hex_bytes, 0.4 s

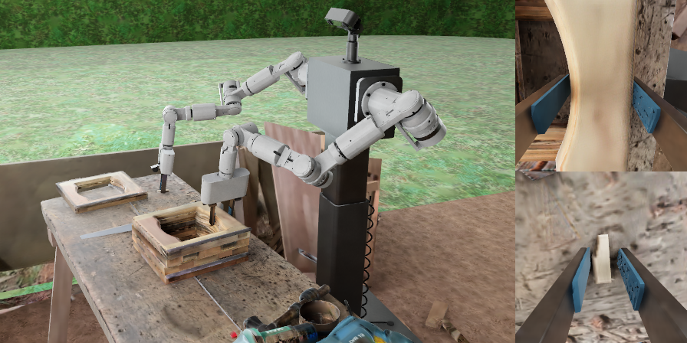R -406 899 2247, -15 99 -5, -27 0 96, 27. L -124 811 1750, -13 97 21, 85 0 52, 59. Camera 913, 0 34 94, 100 0 0

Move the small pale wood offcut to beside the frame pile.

80B8047FC7FF808802FFF8367FE7DB81581C81D25E
